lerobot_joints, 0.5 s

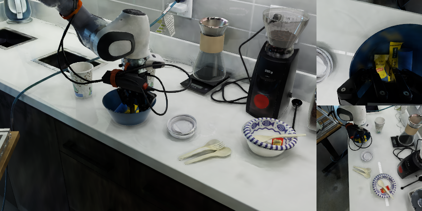R joints 2 19 19 -125 -11 142 -30, 523 202 16, 0 0 -100, -87 50 0, 30. Camera 532 -823 672, 5 85 -52, 100 -6 0
{"j1.pos": 1.7, "j2.pos": 18.9, "j3.pos": 19.3, "j4.pos": -124.6, "j5.pos": -11.4, "j6.pos": 142.3, "j7.pos": -29.9, "grip.pos": 34}

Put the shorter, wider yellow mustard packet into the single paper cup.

{"j1.pos": 1.5, "j2.pos": 17.9, "j3.pos": 19.5, "j4.pos": -125.5, "j5.pos": -10.9, "j6.pos": 142.3, "j7.pos": -30.3, "grip.pos": 0}
